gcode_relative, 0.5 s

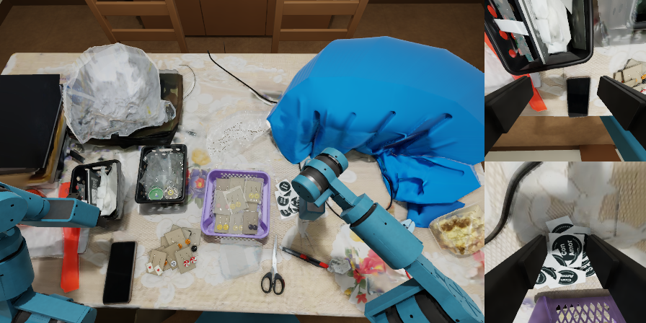R 566 -161 23, -1 1 -100, -100 8 1, 44. L 467 414 141, 1 0 -100, 1 -100 0, 72. Camera 369 -3 766, 40 4 -92, 3 -100 -3

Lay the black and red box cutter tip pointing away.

T1 G91 G1 X-3.4 Y0.5 Z20.4 A-0.5 B-0.1 C0.0 S51.6
